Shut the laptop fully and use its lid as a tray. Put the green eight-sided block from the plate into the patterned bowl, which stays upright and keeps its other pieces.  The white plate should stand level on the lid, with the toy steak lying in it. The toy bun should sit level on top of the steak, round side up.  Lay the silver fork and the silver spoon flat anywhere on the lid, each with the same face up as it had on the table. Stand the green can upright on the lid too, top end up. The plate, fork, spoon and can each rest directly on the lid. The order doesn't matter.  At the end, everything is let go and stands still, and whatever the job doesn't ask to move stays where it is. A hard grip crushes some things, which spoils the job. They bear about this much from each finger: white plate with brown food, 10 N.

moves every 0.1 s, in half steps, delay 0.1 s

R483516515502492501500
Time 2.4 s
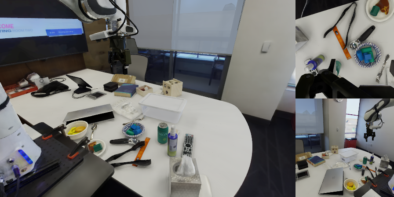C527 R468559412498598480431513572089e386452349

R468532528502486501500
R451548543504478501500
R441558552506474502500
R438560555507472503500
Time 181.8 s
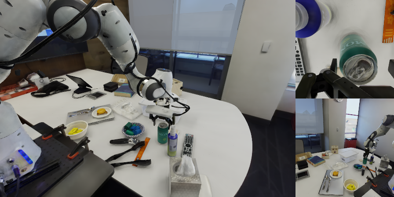C527 R519643418499600501408498539086e449500367

R516534508
R516528508
R516524508
R516520508
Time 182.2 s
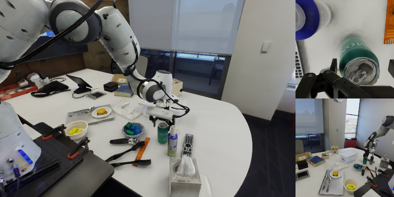C527 R519645418499600501408498539086e449501367

R516516508
R514516508
R512514507
R507512505
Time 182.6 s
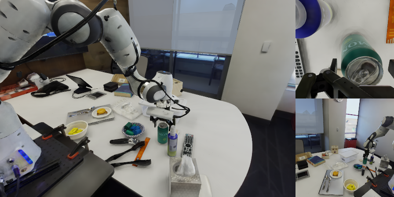C527 R520647418499600501408499540086e450503368

R506506502
hold
hold
R499496497
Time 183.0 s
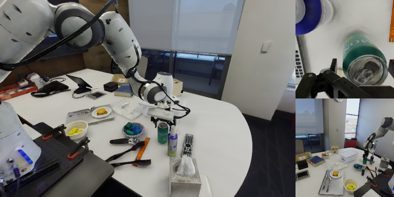C527 R522648419500600500408500540086e450505369

R496496499
R494498498
R494498498
R494498498
R494498498
R494498498
R494498498
R494498498
R494498498
R494498498
R494498498
R496496499
R496496499
R498496499
R498496499
R498496499500498500460
R498496499500498500460
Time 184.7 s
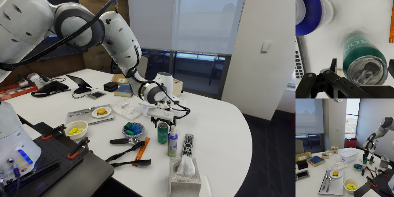C527 R521648419500600500408500540085e450505369

R498496499500500500460
R500498500500500500460
R500500500500500500460
R500502500500500500460
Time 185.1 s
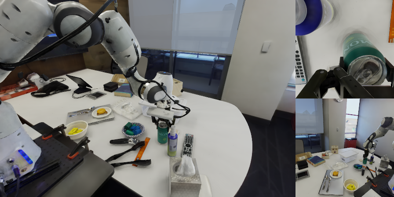C527 R521647419500600500408500540063e450504369

R500502500500500500460
R502502501500500500460
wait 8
R502474501
R502448501
R494404504
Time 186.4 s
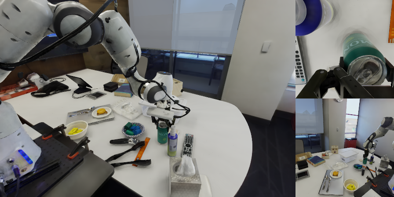C527 R521647419500600500408500540063e449503369

R483368506
R442362516
R407370524501504503490
R382410527503506503490
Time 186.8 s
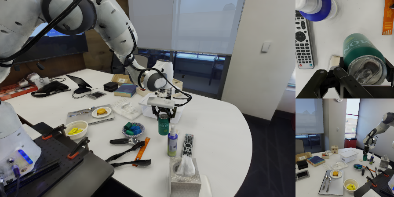C527 R521631421501600499408502539063e445493368

R374448526503506503490
R379474524501508503490
R411488519504506501490
R419492522504506500490
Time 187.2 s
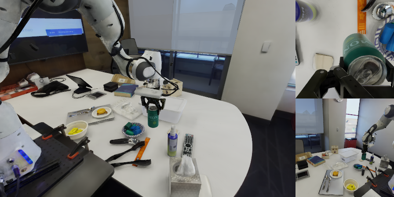C527 R505622426499600498408500540063e437482368

R421494527507508498490
R412494534507508498490
R426492529507506498490
R424490530505506498490
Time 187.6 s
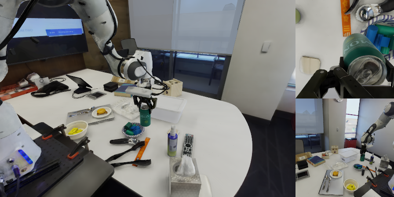C527 R494623430499600498409500541063e433479370

R421490532505506498490
R413490535505508498490
R431490529506506496490
R429490528506506496490
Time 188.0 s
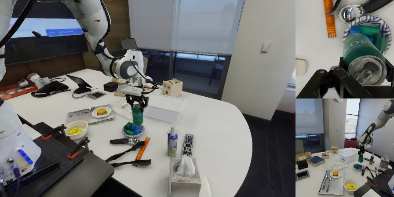C527 R482623434499600497410500543063e428476373

R427490527506506496490
R417492530505506498490
R434492526505506498490
R432490527505506498490
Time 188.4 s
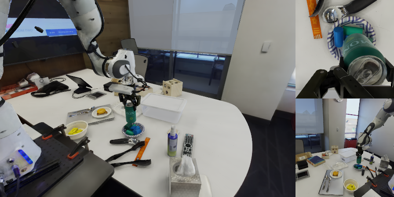C527 R471623438499600497410500544063e424473375

R428490530506506496490
R416492534508506497490
R433492528508506497490
R432492527505506498490
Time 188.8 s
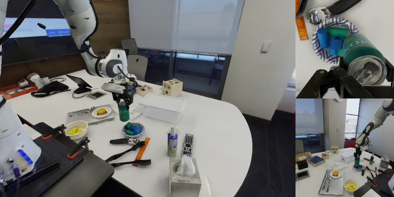C527 R460622443499600498411500546063e420472378

R429490528505506498490
R419492533505506498490
R435492529505506498490
R431492529505506498490
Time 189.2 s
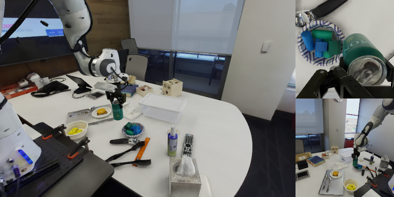C527 R449622447499600498412500547063e416470380

R430492531506506496490
R420492535508506497490
R435492529505504498490
R433492528505504498490
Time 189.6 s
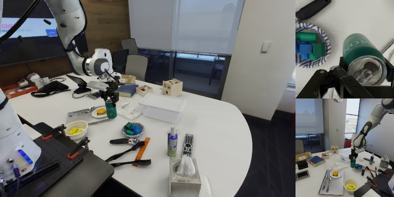C527 R438622451499600498413500549063e412469383

R433492530505504498490
R420494533505504498490
R435494529505504498490
R433494530507504498490
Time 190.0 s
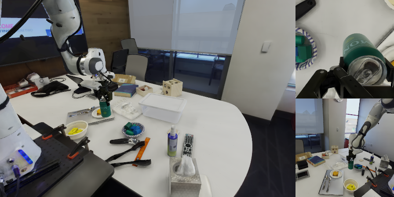C527 R427622455499600497413500550063e408469385

R430494531507504498490
R422494534507506498490
R435494529505504498490
R432494532505504498490
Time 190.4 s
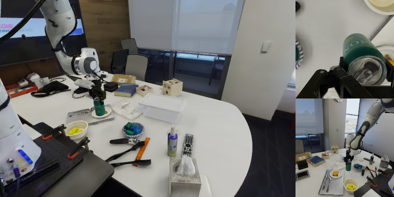C527 R416622460499600498414500551063e404469388

R429494533505504498490
R422494536505504498490
R438494532505504498490
R435496530505504498490
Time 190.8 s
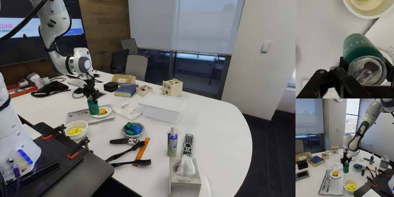C527 R404622463500600498415501553063e399469390

R430496531504506500490
R421498532504506500490
R437498529504504500490
R431502523504504500490
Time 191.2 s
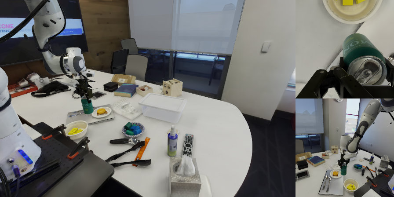C527 R393622465500600498416501554063e395469392

R427506517504506500490
R416508512504506500490
R434508511504504500490
R430514503504504500490
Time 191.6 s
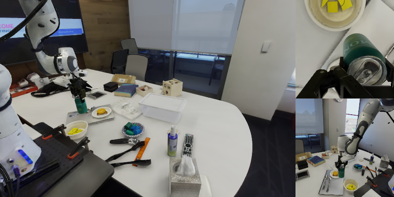C527 R381622467500600498417501556063e390469393

R429518494504506501490
R425522490504506501490
R423536489504506501490
R425550490506506502490
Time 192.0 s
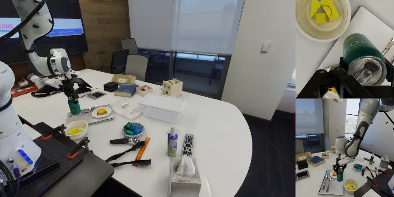C527 R370623465501600498418502557063e386469395

R448544495506506502490
R466554500506504502490
R480558503
R486554508
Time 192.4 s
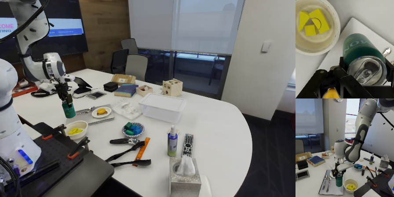C527 R362629463501600498419502558063e382472398

R489554511
R492550516
R495546519
R495540519
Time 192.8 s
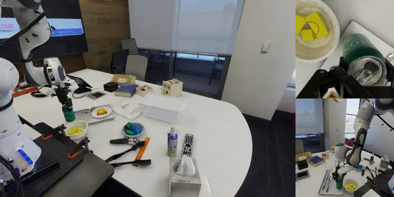C527 R361635461501600498419502559063e380475402

R495536519
R495528519
R495526519
R495526518
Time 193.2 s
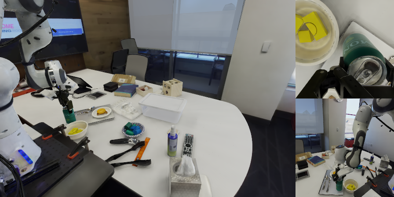C527 R360639461501600498419501559063e379478405

R497528518
R497526518
R497520518
R495516518
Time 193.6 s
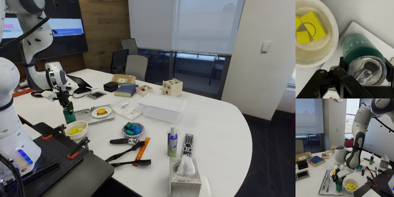C527 R360641461500600498419501559063e379480406

R495512518
R495510518
R496510516
R498510512
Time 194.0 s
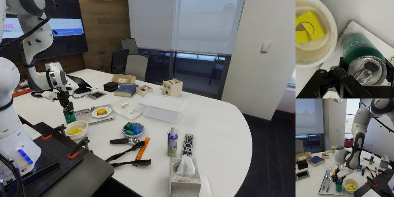C527 R360642462500600499419501559063e379480407

R499508508
R500504504
hold
hold
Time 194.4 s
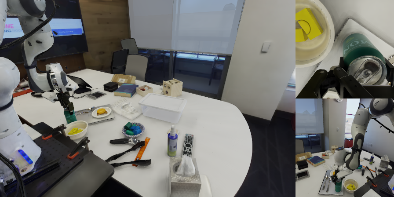C527 R360643464500600500419500559063e378482408

hold
hold
R500500500498500499526
R500500500498500499526
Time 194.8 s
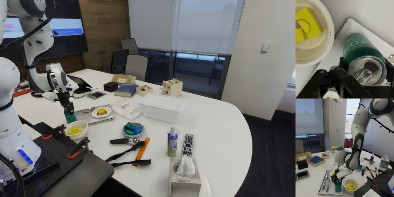C527 R360643464500600501419500559063e378482408

R500500500498500499526
R499500497498500499520
R499500497498500499510
hold
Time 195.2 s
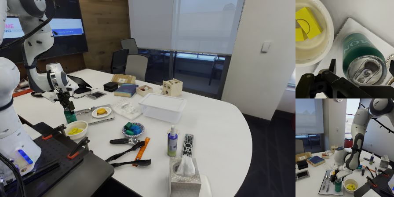C527 R360643464500600501419500559089e378482408

hold
hold
hold
hold
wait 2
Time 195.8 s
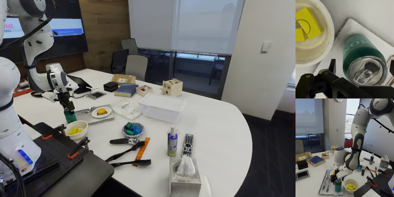C527 R360643464500600500419500559089e378482408

R500478500
R498456499
R501420498
R503390497
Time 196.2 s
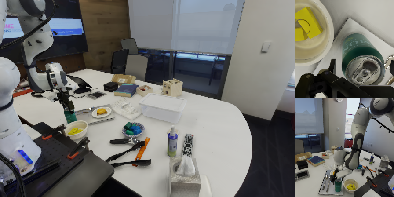C527 R359641464501600500419501559089e378480407

R507376492
R509376482
R512392475
R511410472
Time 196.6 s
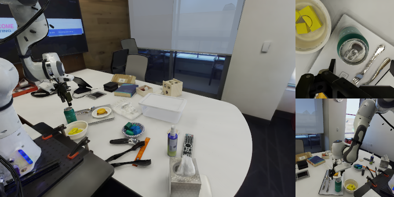C527 R359626467501600500420501560089e380472399

R511434472
R510452474
R509470476
R508482479
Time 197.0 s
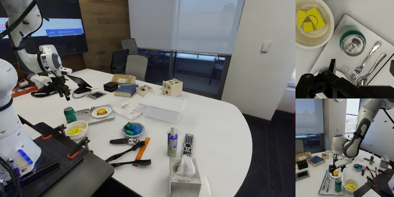C527 R359617466501600500420501560089e380466392

R507488481
R507492481
R507492483
R507492483
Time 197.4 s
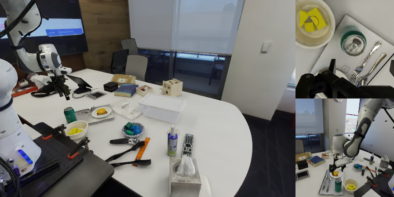C527 R359616465501600500420501560089e380466390

R505490487
R504492491
R501494496
hold
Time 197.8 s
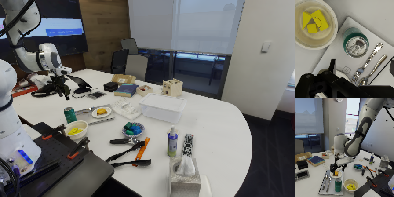C527 R360615464500600499419501559089e380465389

hold
R499502504
R499504504
R499504504
R499504504
R499504504
R499504504
R499504504
R499504504
R499504504
R499504502
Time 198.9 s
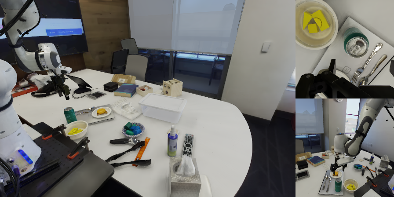C527 R360615463500600500419501559089e380464388

R499504502
hold
hold
hold
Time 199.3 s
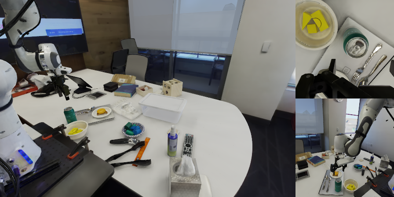C527 R360615463500600500419500559089e380464388

hold
hold
hold
hold
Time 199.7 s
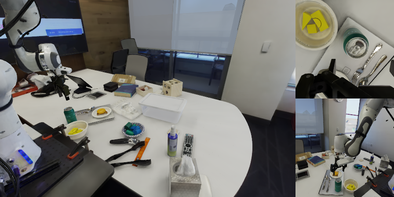C527 R360615463500600500419500559089e380464389

hold
hold
hold
hold
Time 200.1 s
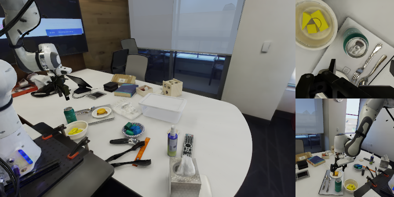C527 R360615463500600500419500559089e380464389

hold
hold
hold
hold
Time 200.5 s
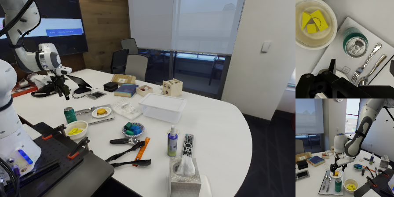C527 R360615464500600500419500559089e380464389

done
